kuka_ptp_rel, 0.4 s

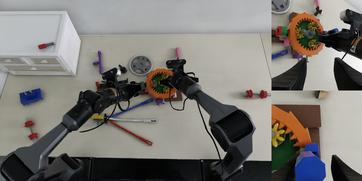R joints 31 108 -71 -27 45 46, 387 -152 107, 38 -15 -91, -1 -99 16, 41. L joints -37 77 -58 -21 29 -32, 290 35 263, 49 -57 -66, -1 -76 65, 35. Camera -11 4 989, 37 5 -93, 2 -100 -4

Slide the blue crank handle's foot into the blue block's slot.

R: PTP_REL {A1 -0.47, A2 -0.04, A3 0.24, A4 0.03, A5 -0.34, A6 -0.38}
R: GRIP(42.0)
L: GRIP(34.6)
